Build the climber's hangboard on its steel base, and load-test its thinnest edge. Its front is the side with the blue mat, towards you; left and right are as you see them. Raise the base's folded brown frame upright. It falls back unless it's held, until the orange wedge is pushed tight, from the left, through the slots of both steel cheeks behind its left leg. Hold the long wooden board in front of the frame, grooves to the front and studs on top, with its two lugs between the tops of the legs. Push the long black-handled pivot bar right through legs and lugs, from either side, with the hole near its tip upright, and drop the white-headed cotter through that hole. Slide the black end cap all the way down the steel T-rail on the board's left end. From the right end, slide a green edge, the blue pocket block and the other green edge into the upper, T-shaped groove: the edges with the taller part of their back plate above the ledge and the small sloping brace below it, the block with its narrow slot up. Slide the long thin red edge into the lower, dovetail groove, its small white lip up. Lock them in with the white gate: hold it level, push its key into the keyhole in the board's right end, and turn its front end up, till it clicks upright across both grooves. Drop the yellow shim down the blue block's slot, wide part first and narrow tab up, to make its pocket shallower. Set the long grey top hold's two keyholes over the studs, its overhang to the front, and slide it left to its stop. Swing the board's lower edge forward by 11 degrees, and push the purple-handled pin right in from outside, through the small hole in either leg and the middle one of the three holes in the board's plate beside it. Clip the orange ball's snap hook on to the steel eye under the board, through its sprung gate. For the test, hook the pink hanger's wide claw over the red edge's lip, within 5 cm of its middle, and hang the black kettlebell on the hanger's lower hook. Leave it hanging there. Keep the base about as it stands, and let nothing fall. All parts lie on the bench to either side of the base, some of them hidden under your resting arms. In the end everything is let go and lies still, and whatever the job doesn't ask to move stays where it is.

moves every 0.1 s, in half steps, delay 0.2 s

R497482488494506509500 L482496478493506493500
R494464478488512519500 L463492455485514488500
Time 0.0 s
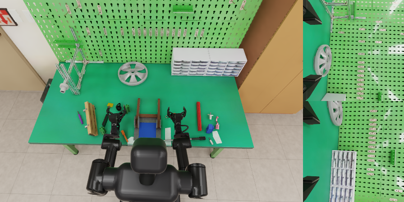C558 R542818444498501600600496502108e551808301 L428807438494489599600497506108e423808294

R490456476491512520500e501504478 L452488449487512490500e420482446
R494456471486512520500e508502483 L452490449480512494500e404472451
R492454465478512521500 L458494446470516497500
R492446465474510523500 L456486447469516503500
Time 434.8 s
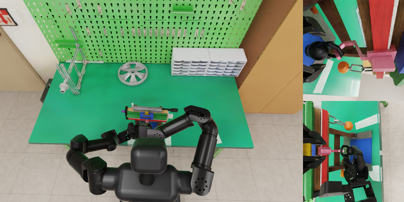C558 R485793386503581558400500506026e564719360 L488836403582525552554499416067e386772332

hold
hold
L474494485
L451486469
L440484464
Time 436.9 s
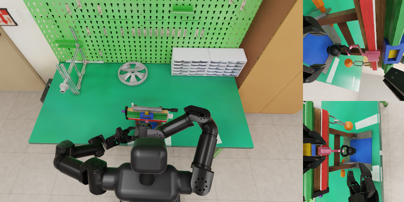C558 R485793386503581558400500506026e564719360 L470831391582525552554498416068e373763321

hold
hold
hold
hold
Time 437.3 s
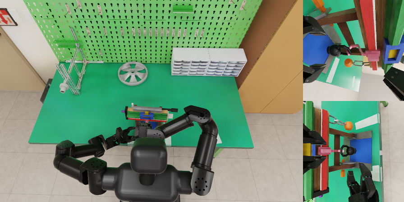C558 R485793386503581558400500506026e564719360 L470831391582525552554498416068e373763321

hold
hold
hold
hold
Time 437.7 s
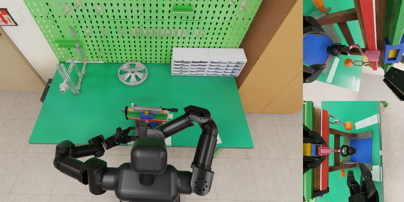C558 R485793386503581558400500506026e564719360 L470831391582525552554498416068e373763321

hold
hold
hold
hold
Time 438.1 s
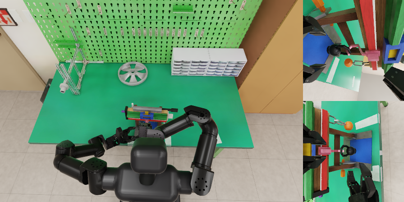C558 R485793386503581558400500506026e564719360 L470831391582525552554498416068e373763321

done
